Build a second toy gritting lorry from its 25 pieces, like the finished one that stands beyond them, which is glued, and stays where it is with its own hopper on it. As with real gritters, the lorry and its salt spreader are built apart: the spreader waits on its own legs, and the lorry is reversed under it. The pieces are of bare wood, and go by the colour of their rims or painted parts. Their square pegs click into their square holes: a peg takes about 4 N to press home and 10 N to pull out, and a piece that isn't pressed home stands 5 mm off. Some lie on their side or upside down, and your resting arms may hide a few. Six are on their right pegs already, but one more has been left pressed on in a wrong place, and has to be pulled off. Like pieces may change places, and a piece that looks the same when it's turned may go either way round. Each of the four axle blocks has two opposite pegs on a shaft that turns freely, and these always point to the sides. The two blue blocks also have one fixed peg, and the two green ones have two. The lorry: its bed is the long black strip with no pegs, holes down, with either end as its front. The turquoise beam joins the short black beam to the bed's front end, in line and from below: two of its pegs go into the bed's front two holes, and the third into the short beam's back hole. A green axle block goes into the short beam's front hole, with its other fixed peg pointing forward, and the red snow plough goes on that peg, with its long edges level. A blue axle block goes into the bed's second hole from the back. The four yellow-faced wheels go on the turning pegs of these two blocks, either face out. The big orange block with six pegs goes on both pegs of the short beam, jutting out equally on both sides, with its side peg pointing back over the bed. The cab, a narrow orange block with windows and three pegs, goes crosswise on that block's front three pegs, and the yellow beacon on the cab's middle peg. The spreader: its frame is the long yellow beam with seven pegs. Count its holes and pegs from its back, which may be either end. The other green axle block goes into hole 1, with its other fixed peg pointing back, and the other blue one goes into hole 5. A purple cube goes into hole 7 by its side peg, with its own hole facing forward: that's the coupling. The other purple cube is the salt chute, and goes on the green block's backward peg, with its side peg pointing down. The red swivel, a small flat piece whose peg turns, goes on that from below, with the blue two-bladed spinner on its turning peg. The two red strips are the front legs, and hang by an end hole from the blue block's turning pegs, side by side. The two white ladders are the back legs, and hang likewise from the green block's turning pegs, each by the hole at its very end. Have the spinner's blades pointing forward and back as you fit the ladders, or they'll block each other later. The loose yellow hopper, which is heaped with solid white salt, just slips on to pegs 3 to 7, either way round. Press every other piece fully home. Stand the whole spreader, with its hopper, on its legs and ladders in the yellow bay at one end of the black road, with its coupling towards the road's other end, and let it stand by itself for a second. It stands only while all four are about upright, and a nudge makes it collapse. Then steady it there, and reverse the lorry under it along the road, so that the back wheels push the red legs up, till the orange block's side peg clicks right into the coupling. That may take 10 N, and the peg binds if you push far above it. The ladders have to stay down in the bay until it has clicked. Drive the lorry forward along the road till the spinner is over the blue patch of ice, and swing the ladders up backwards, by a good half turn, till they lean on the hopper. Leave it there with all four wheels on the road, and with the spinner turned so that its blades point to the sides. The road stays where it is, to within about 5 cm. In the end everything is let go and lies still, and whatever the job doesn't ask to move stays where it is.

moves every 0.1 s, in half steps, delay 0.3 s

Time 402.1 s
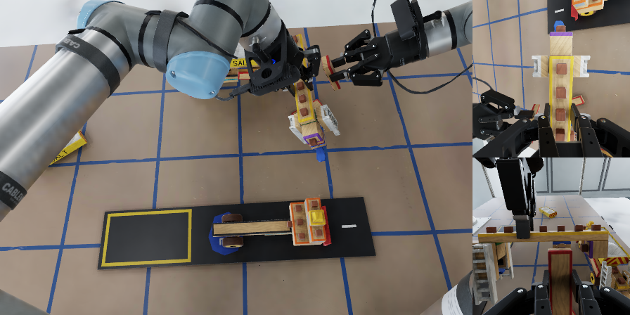C567 R541641365411546497497501600031 L525635350549587502413549496031

R496504501
hold
hold
hold
hold
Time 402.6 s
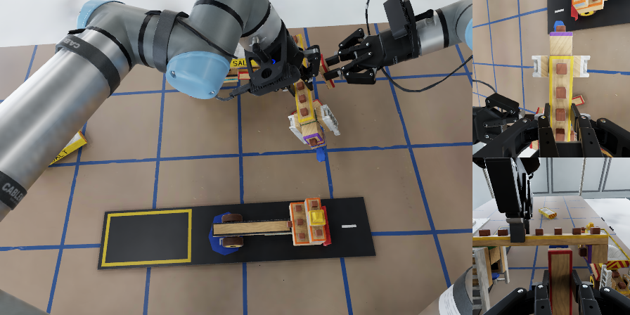C567 R539641366411546497497501600031 L525635350549587502413549496031

hold
R500500498
R498502500
hold
R496502499
R494504499
R492504500
R492504500
R490504500
R492502500
R492504498
